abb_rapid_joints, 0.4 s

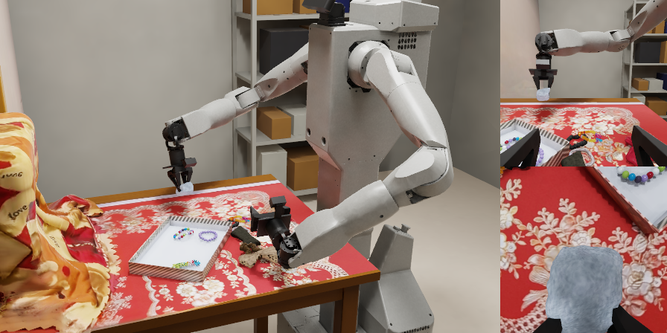R joints -43 -42 56 84 9 -14 76, 597 -154 101, -6 38 -92, 97 25 5, 29. L joints 18 63 -54 -84 81 -36 81, 439 258 174, 0 -97 25, -100 0 0, 75. Camera 1008 1700 875, -32 -88 -34, -94 34 0
T_ROB_R: MoveAbsJ [-42.8,-41.8,55.6,84.4,8.9,-14.4,75.9], vmax, fine, tool0;
T_ROB_R: g_MoveTo 29.3;
T_ROB_L: MoveAbsJ [18.4,62.8,-53.6,-83.7,80.6,-36.4,81.4], vmax, fine, tool0;
T_ROB_L: g_MoveTo 74.6;

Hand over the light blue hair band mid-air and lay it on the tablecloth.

T_ROB_R: MoveAbsJ [-48.5,-40.0,60.7,76.8,17.5,-11.0,78.2], vmax, fine, tool0;
T_ROB_R: g_MoveTo 0.0;
T_ROB_L: MoveAbsJ [18.2,62.7,-52.9,-83.7,80.5,-35.9,81.6], vmax, fine, tool0;
T_ROB_L: g_MoveTo 75.3;
